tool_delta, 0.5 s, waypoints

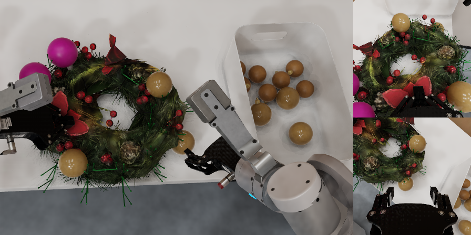R 171 702 245, -25 80 55, 72 -23 66, 66. L -59 764 286, 77 57 28, 32 3 -95, 1. Camera 855, 16 92 37, 99 -17 0

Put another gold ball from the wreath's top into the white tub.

R581332528509518477501 L474505501500494497502
